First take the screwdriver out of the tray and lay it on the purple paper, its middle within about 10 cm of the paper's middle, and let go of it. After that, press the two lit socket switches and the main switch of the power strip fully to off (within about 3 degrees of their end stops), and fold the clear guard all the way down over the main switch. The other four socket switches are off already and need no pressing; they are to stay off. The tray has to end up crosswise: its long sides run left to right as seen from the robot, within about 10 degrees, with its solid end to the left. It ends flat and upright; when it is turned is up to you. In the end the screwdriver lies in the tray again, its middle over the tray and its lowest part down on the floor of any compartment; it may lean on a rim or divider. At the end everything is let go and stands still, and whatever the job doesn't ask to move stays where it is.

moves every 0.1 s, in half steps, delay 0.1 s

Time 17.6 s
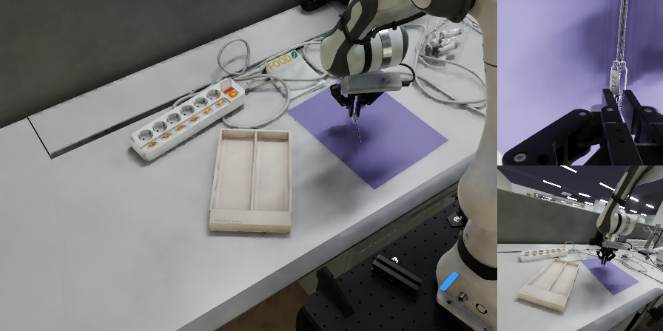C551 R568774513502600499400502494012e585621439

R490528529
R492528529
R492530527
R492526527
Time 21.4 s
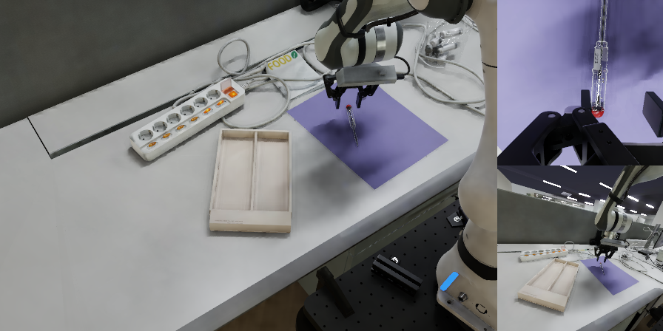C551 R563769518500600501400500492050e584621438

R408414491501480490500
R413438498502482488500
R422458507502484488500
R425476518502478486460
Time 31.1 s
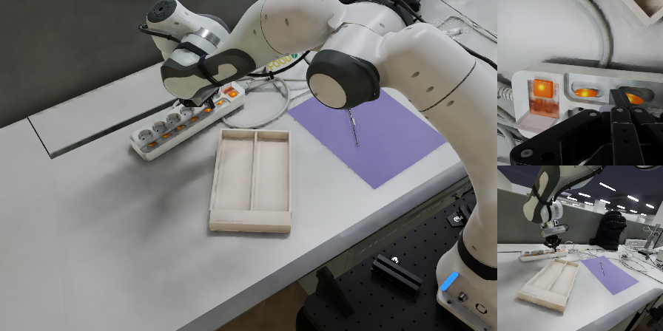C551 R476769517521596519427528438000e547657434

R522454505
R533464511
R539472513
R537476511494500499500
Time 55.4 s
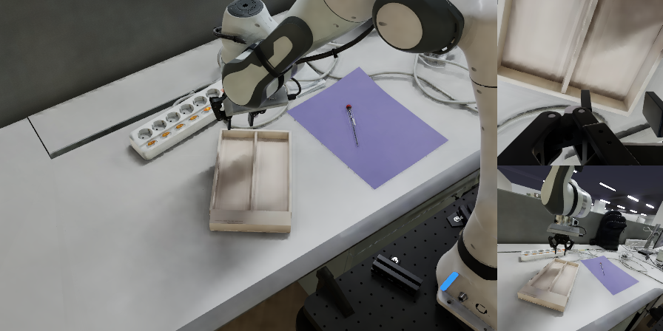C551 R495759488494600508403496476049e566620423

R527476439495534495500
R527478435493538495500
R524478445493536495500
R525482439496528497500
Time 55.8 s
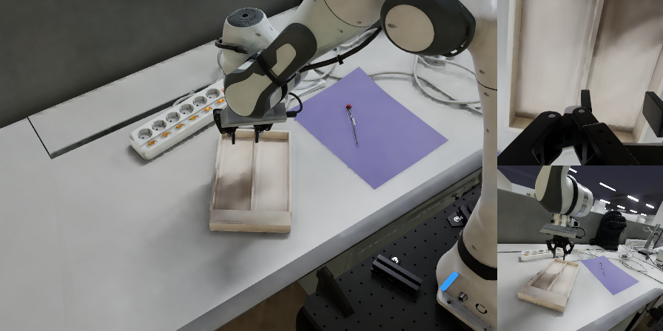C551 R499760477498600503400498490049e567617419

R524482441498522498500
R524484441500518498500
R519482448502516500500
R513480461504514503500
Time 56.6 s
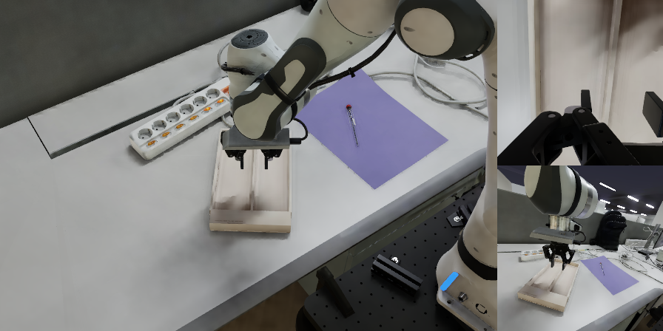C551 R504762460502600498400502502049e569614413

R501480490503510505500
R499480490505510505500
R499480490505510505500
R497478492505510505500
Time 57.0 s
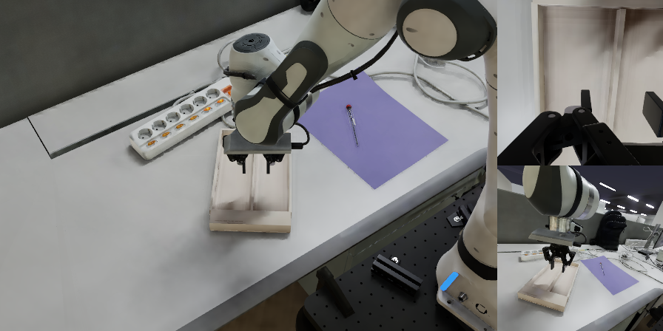C551 R505763458502600498400502503049e569614412

R494476497505508505500
R494474503505508505500
R493474505505508505500
R493474505505508505500
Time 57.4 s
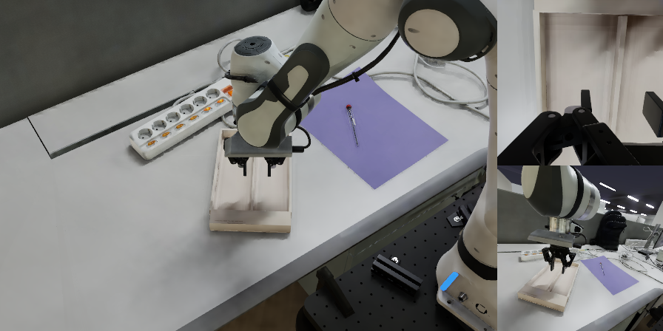C551 R505763456502600498400502503049e570613412

R493476505506508503500
R495478503504506503500
R499484504
R501492504
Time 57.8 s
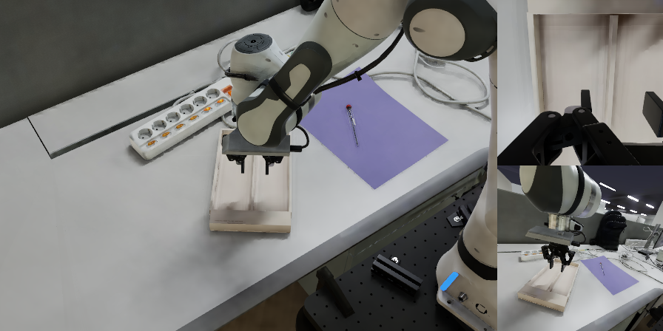C551 R504761456500600499400500507049e571612411

R503500505
R501504504
R499504504
R500504502
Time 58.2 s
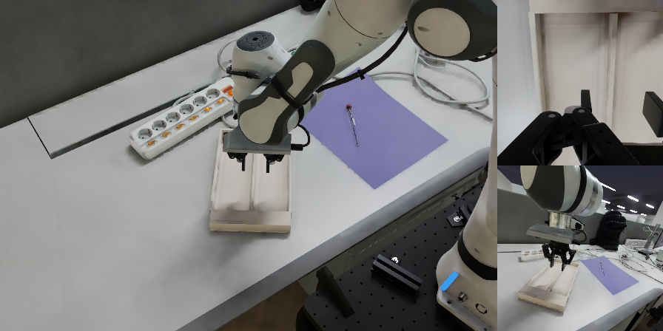C551 R505760457500600500400500507049e572611410

R498504502
R498504502
R500504502
R499504504
R499504504
R499504504
R496526501500498498500
R492550501500496500500
R490566501
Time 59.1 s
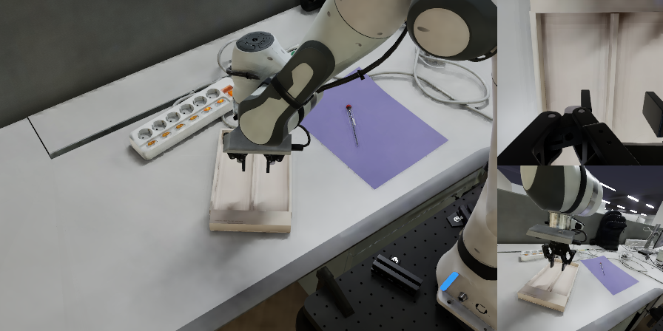C551 R505760457500600500400500507049e571612410

R488574502
R486562500
R482552502
R479540503
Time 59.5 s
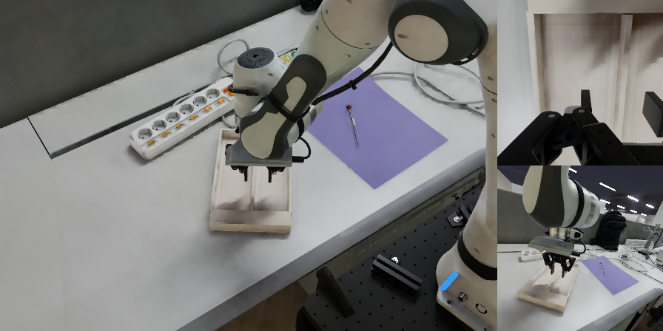C551 R506770456501600500400501506049e566616413

R479530503
R479526503
R481526503
R481524503
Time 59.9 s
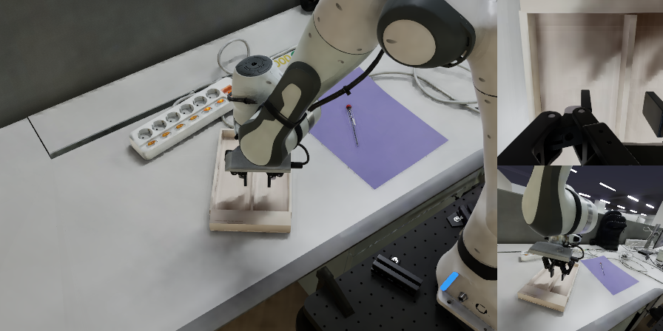C551 R506773456501600501400501506049e564618414

R483524504
R484526502
R484522502
R482518502
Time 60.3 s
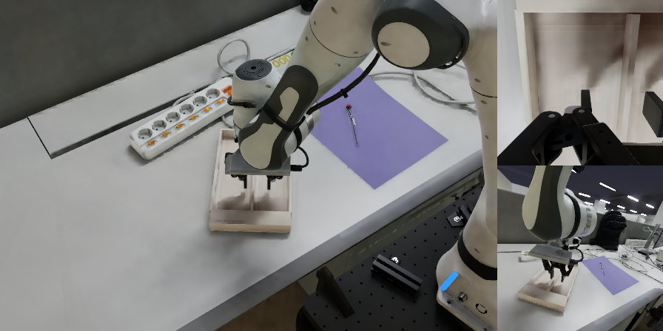C551 R506775456502600501400501506049e562620415

R482512502
R481510503
R484508502497498504460
R484508502497498504460
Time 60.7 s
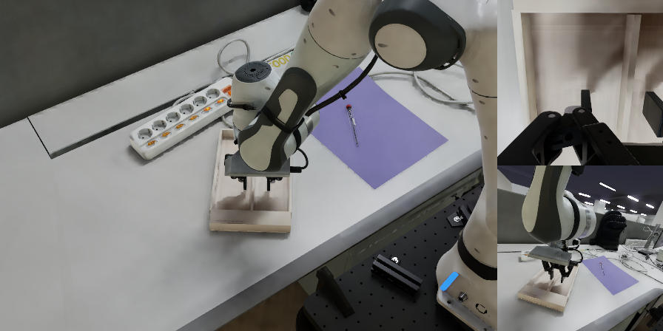C551 R505776456502600501400501506049e561620415

R486510502497498504460
R492508503498500502466
R497506504498500502482
R499502504498500500490
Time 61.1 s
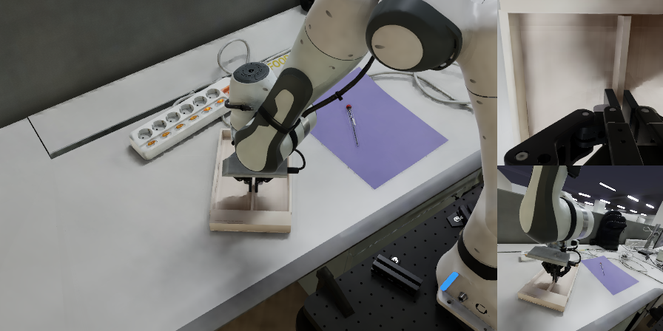C551 R503777456500600500400500505008e561621416

R502496500500500500493
R502496498500500500493
R502496498500500500493
R502496498
R502496498
R502496498
R502496498
R502496498
R502496498
R502496498
R502496498
R502496498
R502496498
R502496498
R502496498
R500486498
R498474498500504500493
R497474495500518500493
R497472495500530500493
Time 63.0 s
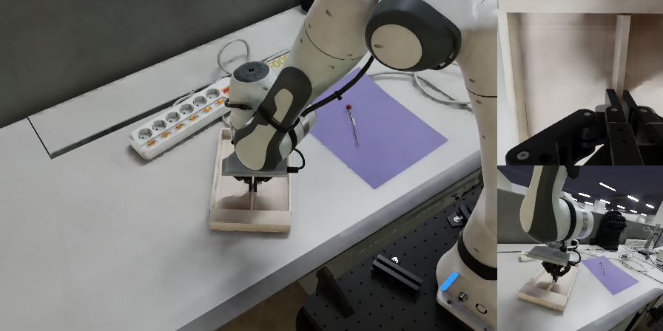C551 R503777457500600500400500506007e561621416

R495476493500544498493
R493478491500552498493
R491480491501556496493
R489482492501558496493
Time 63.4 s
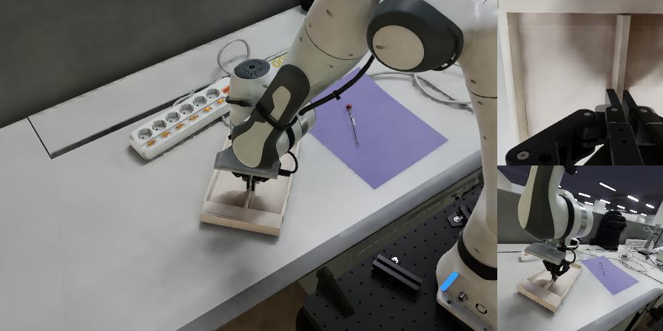C551 R502776456499600500403499526007e561621415

R489482494501558496493
R486484498500560498493
R486486500500560498493
R488488502500560498493
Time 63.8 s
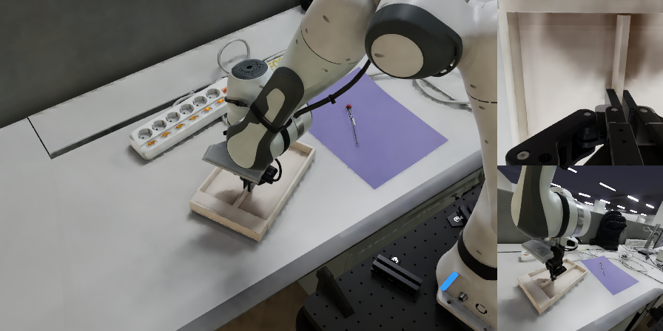C551 R500775456499600500417499555007e559621412

R488490502501558496493
R488492502501556496493
R488494502501548496493
R488496502501540496493
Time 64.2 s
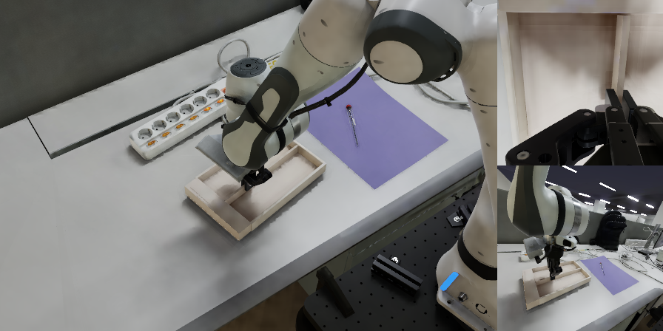C551 R499774456499600500433499574007e559621410

R489504505501528496493
R491510505501518496493
R493516507501510496493
R493520507501506496493
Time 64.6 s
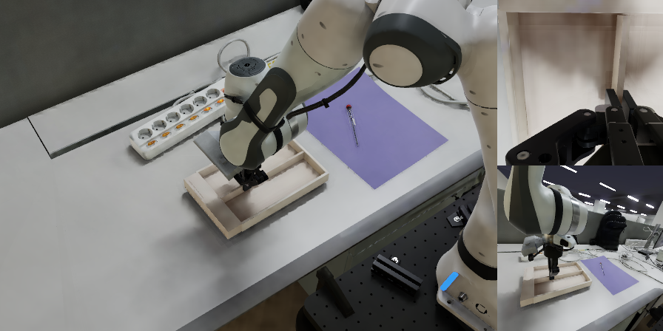C551 R499774455499600499442500582007e558621409

R491516507503506496493
R491512507502506498493
R489508507
R489506507
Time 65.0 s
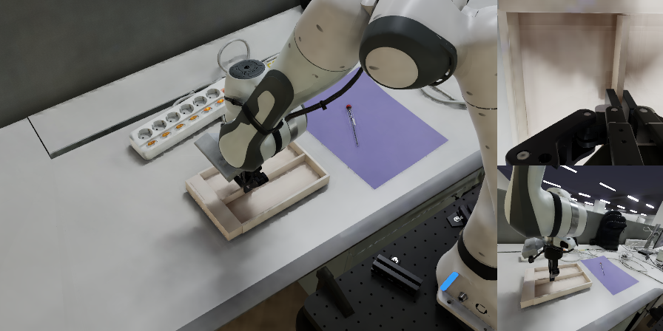C551 R499776455500600499443501582007e557622409

R487506508502504498540
R489506509502504498540
R489506507502504498540
R493508505502504498531
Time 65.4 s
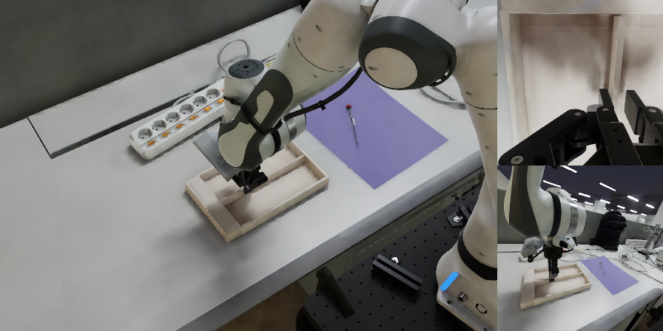C551 R498776456499600499443500582024e557622409

R497510504503502496519
R500510502503502496506
R500508502
R500504502
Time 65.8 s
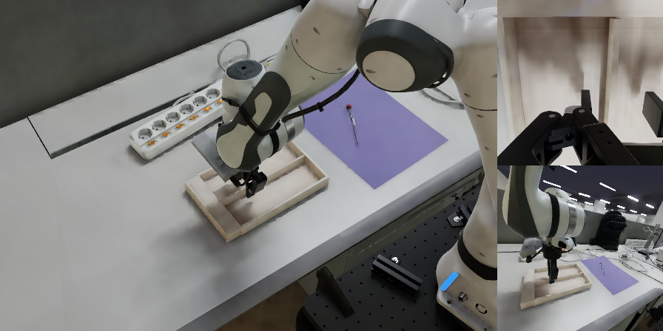C551 R498777456500600500445500583049e556623409

hold
R502498502
R504496501
R504496501
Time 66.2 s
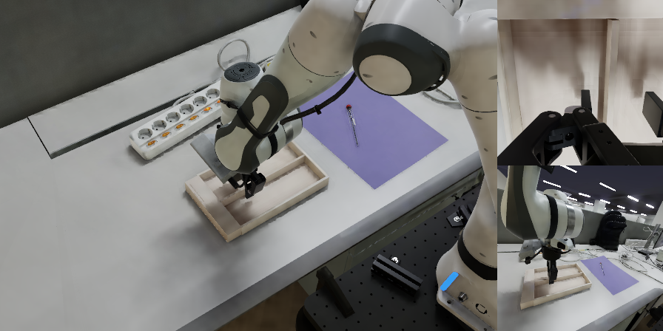C551 R497777456500600500445500583049e555624408

R504498499
R502498498
R502496498
hold
hold
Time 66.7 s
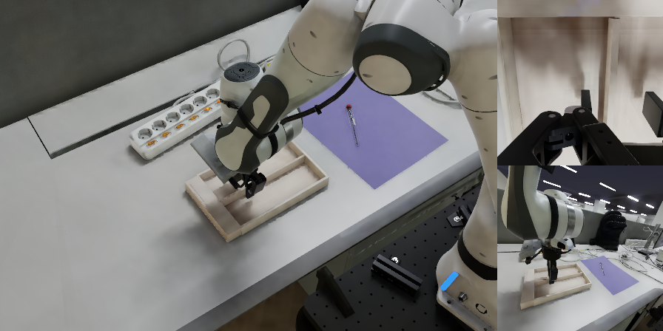C551 R498777456501600500444500583049e555624408

R502482498
R502468498
R500448498
R501432496
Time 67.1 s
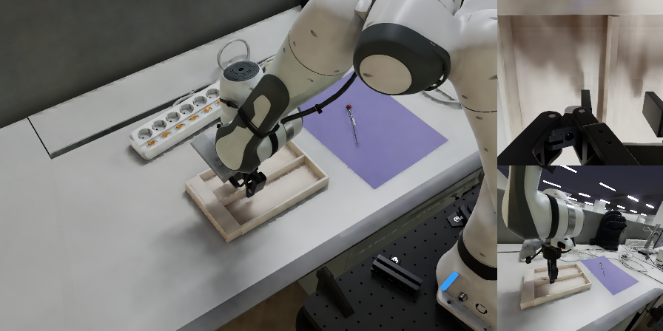C551 R498776457501600501444500583049e556623408

R501426494
R503430490
R513428496498498502500
R524428501
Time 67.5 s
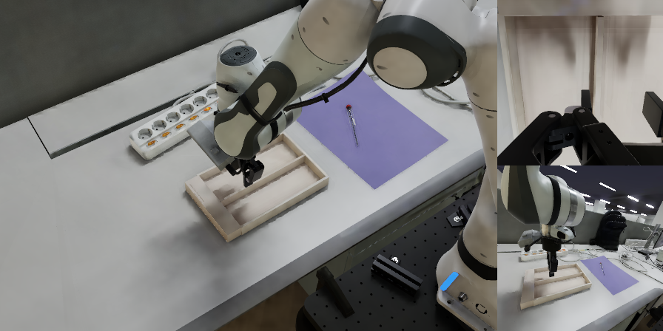C551 R497767458501600501444500583049e560619407

R548438519498486502500
R566450533500478502500
R573462538498470502500
R581472543498468502500
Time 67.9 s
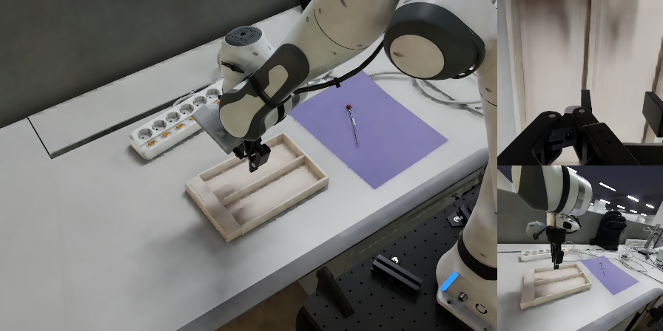C551 R501760463502600501440500580049e565615407

R582476548497468504500
R580478547497470504500
R580482547497464504506
R580484547497456504506
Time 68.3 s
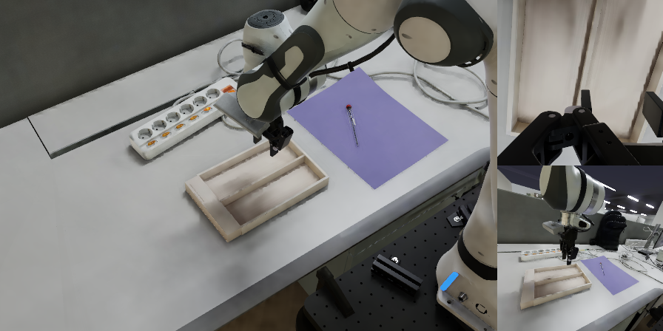C551 R512758472502600501429501571049e570613410

R562486531497464504506
R562488531497464504500
R564490533497462504500
R564490535497462504500
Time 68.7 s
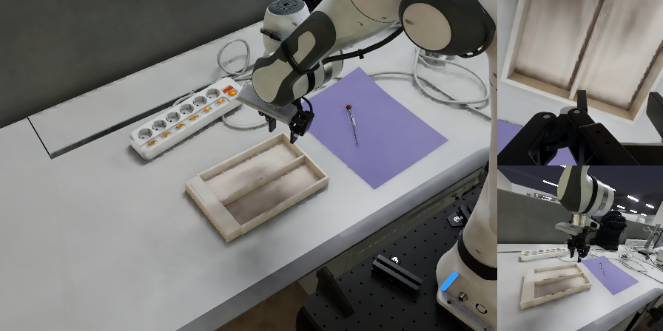C551 R522757480502600500418502557055e573612413

R571490540499462504500
R573490542499460504500
R567492540499462506500
R569492542499460506500
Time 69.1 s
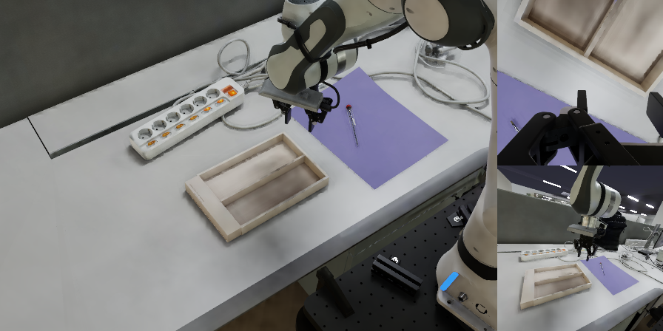C551 R534757490503600500408502540055e576612417

R569492544499458506500
R561494539499462506500
R559496542499458506500
R558498546499452504500
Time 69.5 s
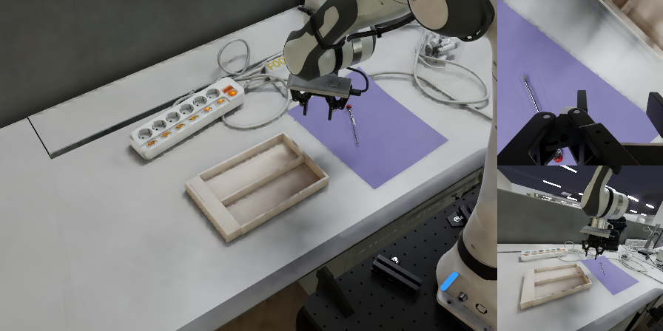C551 R543757497502600500403502524055e579612420

R538498533499462504500
R538504544499470504500
R539508552499478504500
R544514561499480504500
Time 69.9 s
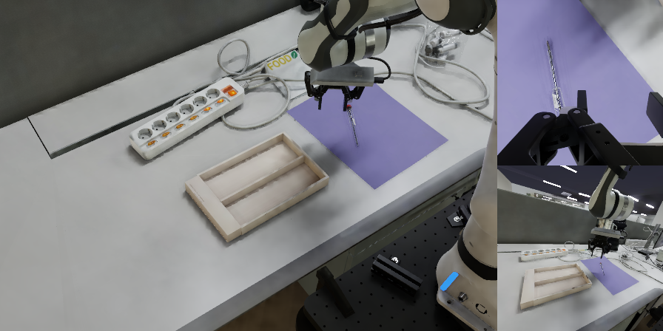C551 R552757503502600500400502508055e582612423

R547522567499482504500
R541528566498484502500
R530530559497486504500
R519530551497488504500
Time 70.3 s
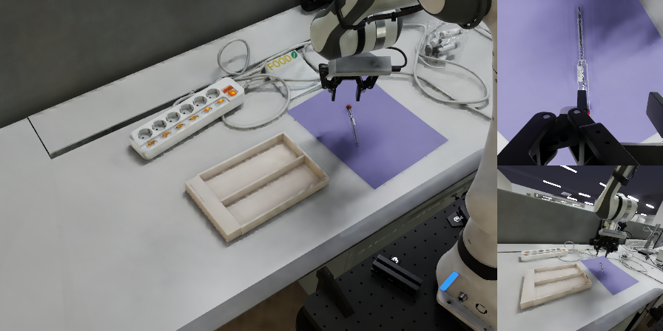C551 R561758512502600501400502501055e584614428

R510526542497490504500
R506524533499490506500
R500520528499492506500
R499518524499492506500
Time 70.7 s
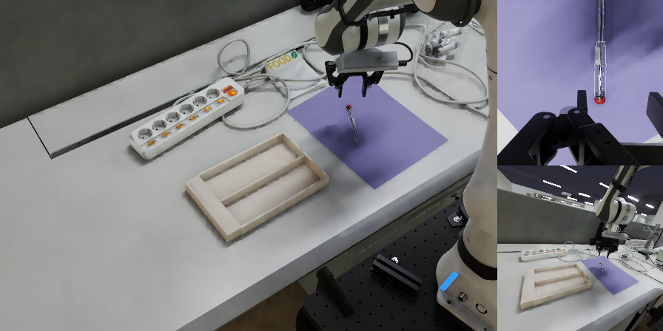C551 R565760517503600500400503497055e583616432

R499516524499494506500
R499516522499494506500
R499516522499494508500
R497516520497494508500
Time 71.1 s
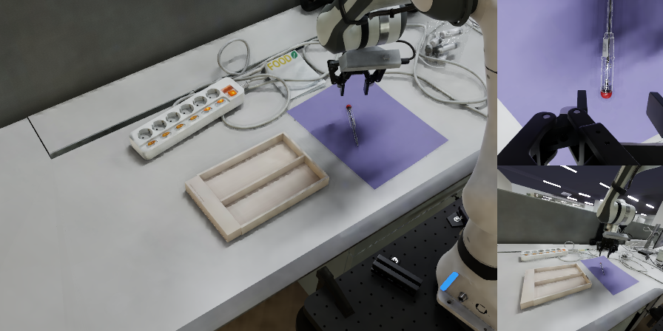C551 R567761520503600501400503496055e583617434

R494514515497494508500
R490512513499496508500
R487512508499496508500
R485512506499496508500
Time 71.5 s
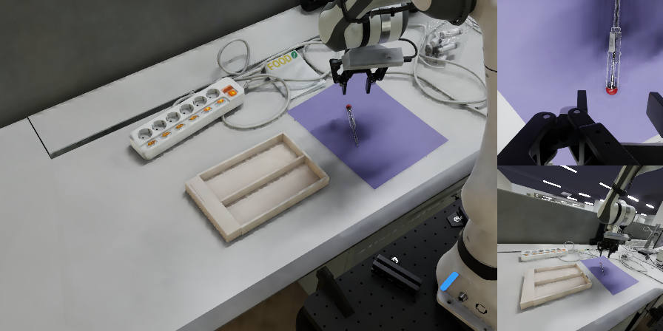C551 R568762521503600500400503494055e584618435

R485512506499496508500
R487512506499498508500
R491510507
R497508508
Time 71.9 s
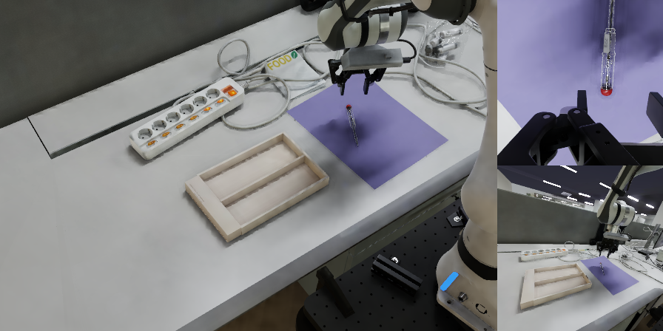C551 R567762521501600500400501494055e584619435

R497504506
R497500504
hold
hold
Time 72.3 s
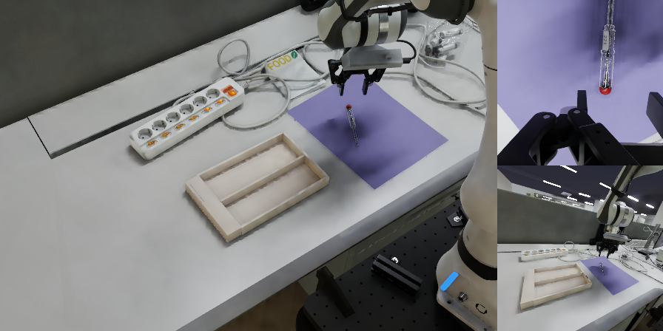C551 R567763522500600499400500493055e584619437

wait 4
R501514490
R502530482
R504544474
R507556467
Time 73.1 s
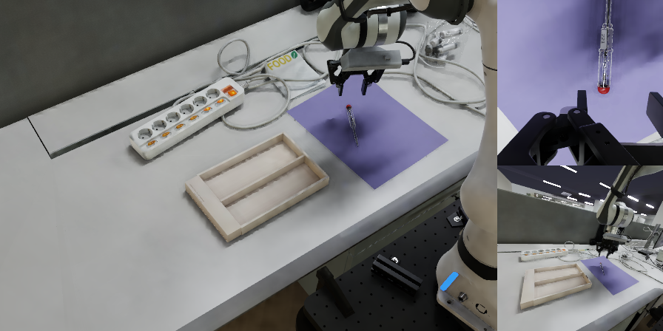C551 R566765522499600500400499494055e584620437

R509556467
R510550471
R509534479
R508526485
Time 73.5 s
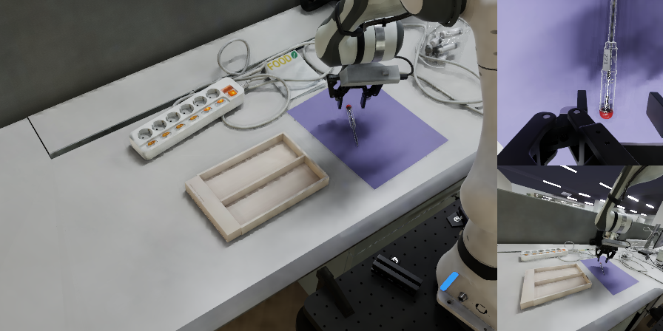C551 R566772518500600500400500494055e582623439

R506520487
R506520489
R506520489
R505518491
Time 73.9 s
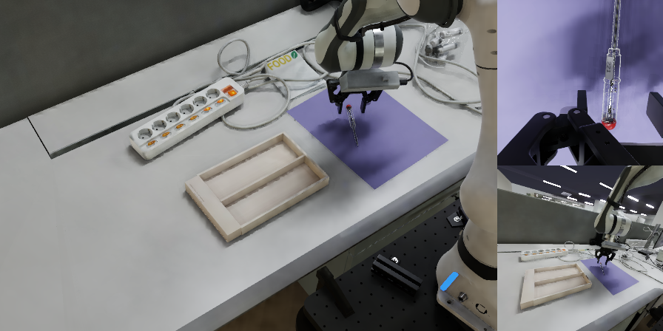C551 R567776517500600500400500494055e581624441

R505518491
R505520493
R503518492
R503512494
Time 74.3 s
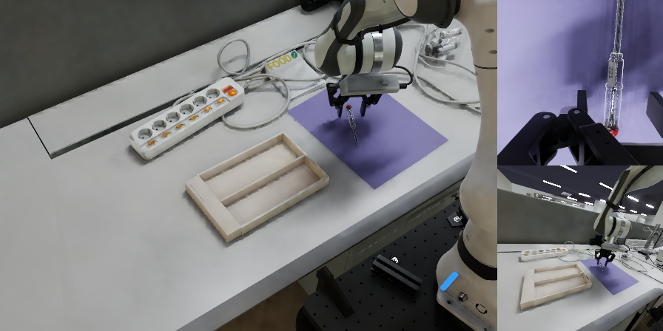C551 R567778517500600500400500494055e581625442

R503508494
R503504496
R503502496
R503502496
R503502496
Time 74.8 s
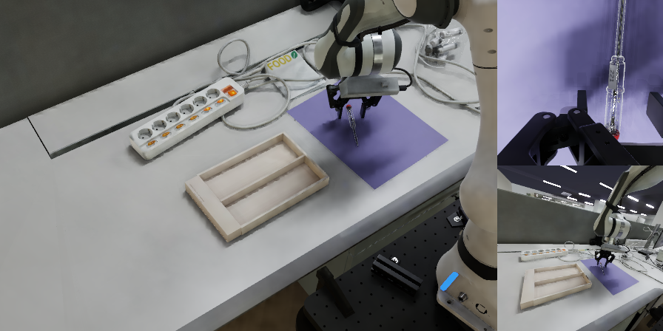C551 R567779516500600500400500494055e581626442

R503502496
R503502496
R503502496
hold
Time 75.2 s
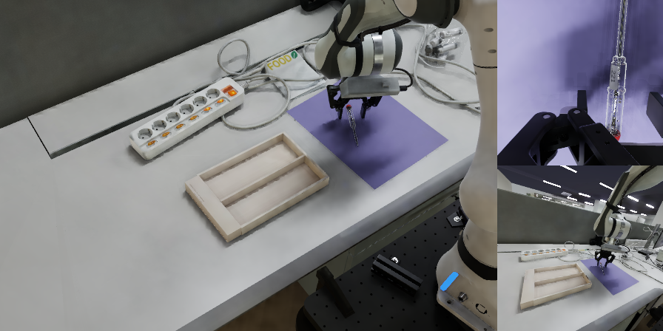C551 R567779516500600500400500493055e581626442

hold
hold
R500498500500500500460
R500498500500500500460
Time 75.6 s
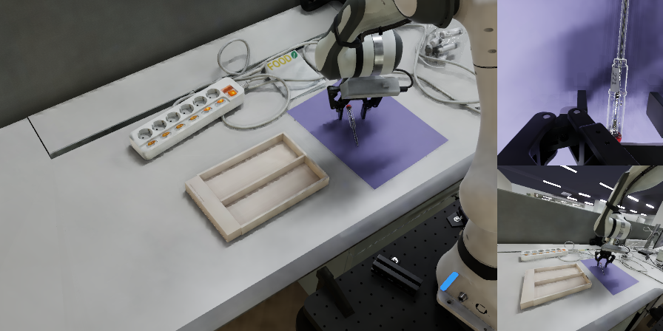C551 R567779516500600500400500493055e581626442

R500498500500500500460
R500500500500500500461
R500500500500500500476
R500500500500500500485
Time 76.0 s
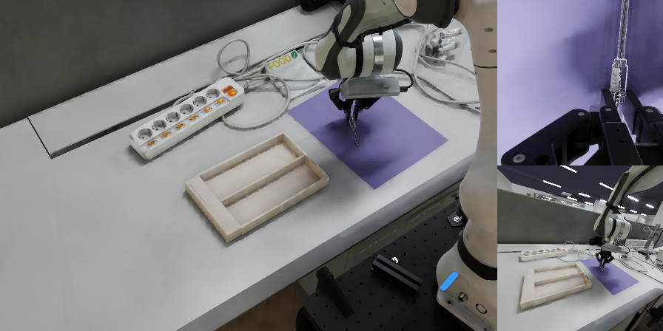C551 R567779516500600500400500493013e581626442

R500500500500500500487
R500500500500500500487
R500472500500500500487
R498444500
R486416484500508500490
R477392464498516498490
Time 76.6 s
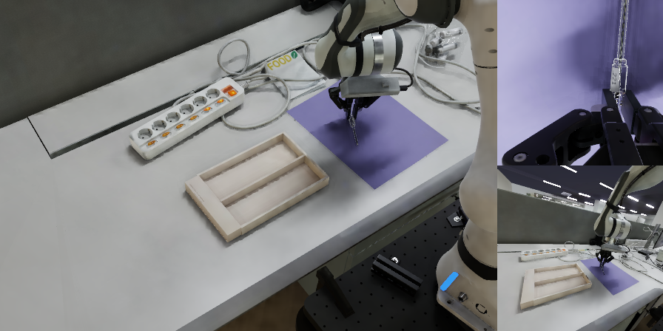C551 R567778517499600500400499493013e581625441

R464394439498524498490
R455404419497528495490
R452420409497532495490
R470444427497524494490
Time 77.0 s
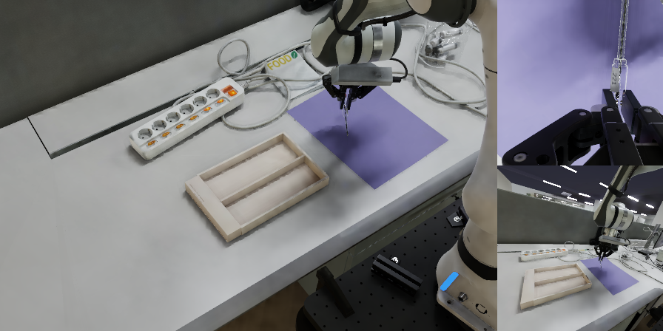C551 R560766512498600501400498504012e582618433

R473454430497526494490
R471460429499530494490
R473464434499530496490
R464466426499538496490
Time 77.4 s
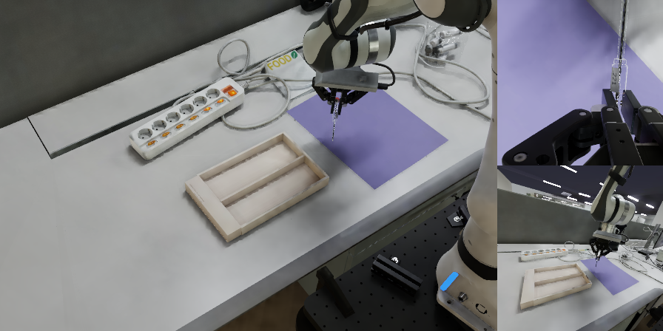C551 R553761503498600500402498518012e582613425

R460470424499544496490
R457474419499550496490
R451480417501550496490
R467482435501538496490
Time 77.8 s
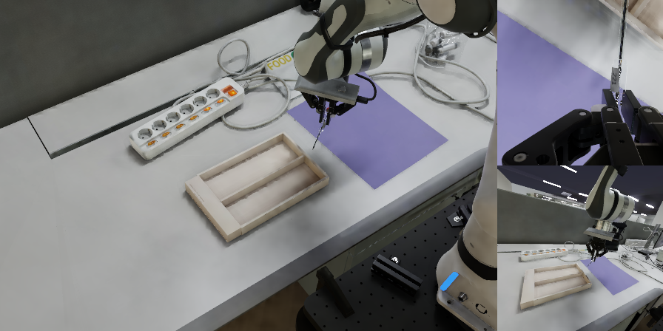C551 R545759492498600499408499539012e581610420

R466482437503538496490
R464484437503542496490
R473482448503534496490
R466484441503538496490
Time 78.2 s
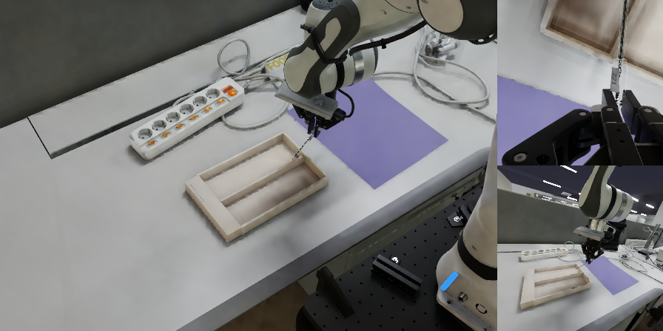C551 R538759483499600499417500556012e580609416

R460484436502542498490
R471484450502534498490
R469488447502530498490
R469492447502530498490
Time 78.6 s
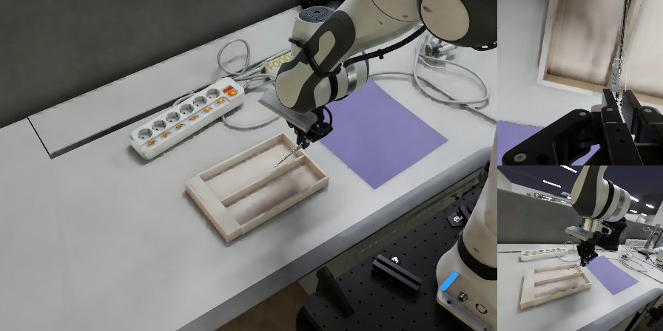C551 R532760475499600499429500570012e578609412

R462506440502524498490
R455518433502516498490
R462520442502508498490
R466532451502506498490
